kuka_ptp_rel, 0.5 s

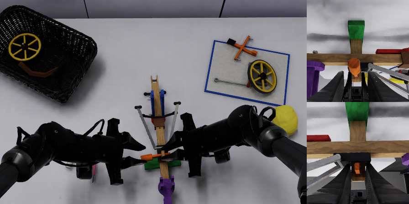R joints 28 109 -56 68 50 57, 270 -17 84, -8 70 -71, -99 -11 1, 16. L joints -23 94 -44 -65 43 -65, 262 49 98, 7 -71 -70, 100 10 0, 27. Camera 28 14 931, 40 0 -92, 1 -100 0

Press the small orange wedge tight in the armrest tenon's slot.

R: PTP_REL {A1 0.00, A2 0.00, A3 0.01, A4 0.00, A5 0.01, A6 -0.08}
R: GRIP(0.0)
L: PTP_REL {A1 -1.45, A2 2.04, A3 0.22, A4 -3.07, A5 -1.78, A6 2.60}
L: GRIP(28.0)
